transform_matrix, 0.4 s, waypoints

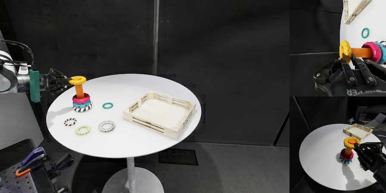R 443 345 180, 97 -9 -23, -24 0 -97, 23. Camera 189 -478 520, 61 63 -48, 72 -69 0
matrix: -0.084 -0.236 0.968 0.443 -0.996 -0.003 -0.087 0.345 0.023 -0.972 -0.235 0.180; gripper: 0.023

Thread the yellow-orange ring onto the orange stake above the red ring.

matrix: -0.060 -0.226 0.972 0.446 -0.998 0.013 -0.059 0.352 0.001 -0.974 -0.227 0.136; gripper: 0.000
